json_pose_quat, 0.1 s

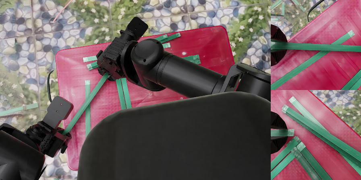R 409 47 30, 7 22 -97, -71 -67 -21, 14. L 251 214 31, 18 -17 -97, -72 -69 -1, 14. Camera 97 29 1030, 23 -5 -97, -22 -98 0
{"right": {"position": [0.409, 0.047, 0.030], "rotation": [0.119, -0.915, 0.386, 0.009], "gripper": 0.014}, "left": {"position": [0.251, 0.214, 0.031], "rotation": [0.043, 0.913, -0.388, 0.116], "gripper": 0.014}}

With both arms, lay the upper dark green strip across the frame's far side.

{"right": {"position": [0.408, 0.048, 0.037], "rotation": [0.119, -0.914, 0.388, 0.010], "gripper": 0.004}, "left": {"position": [0.251, 0.214, 0.038], "rotation": [0.044, 0.914, -0.387, 0.115], "gripper": 0.000}}
